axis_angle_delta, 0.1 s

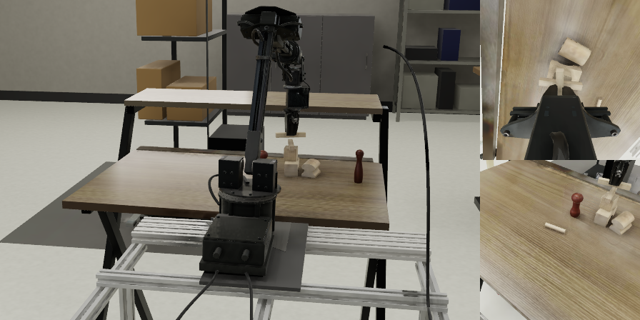R 401 -43 99, 1 0 -100, -97 -25 -1, 9. Camera -965 -127 402, 95 14 -26, 14 -99 0

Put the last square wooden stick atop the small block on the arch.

position: -0.1 -0.1 0.0; rotation: -0.08 -0.98 0.16 1.0; gripper: 0.0
